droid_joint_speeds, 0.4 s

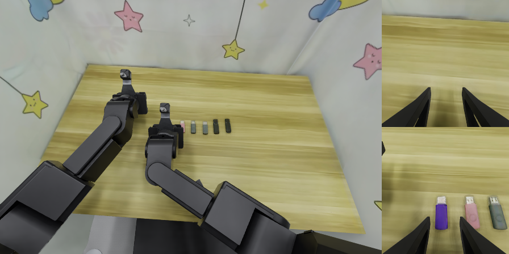R joints -10 -11 55 -79 4 -58 50, 497 82 31, 73 -3 -68, -4 -100 0, 39. L joints 16 -23 -35 91 26 32 -42, 612 200 52, 77 0 -64, 0 -100 0, 43. Torso joints 60. Base. Camera 217 23 547, 48 -3 -88, -3 -100 1

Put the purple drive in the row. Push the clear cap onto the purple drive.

[-0.02, 0.27, 0.21, -0.49, 0.33, -0.10, 0.51, 0.60, 0.00, 0.00, 0.00, 0.00, 0.00, 0.00, 0.00, 0.57, 0.000, 0.000, 0.000, 0.000]
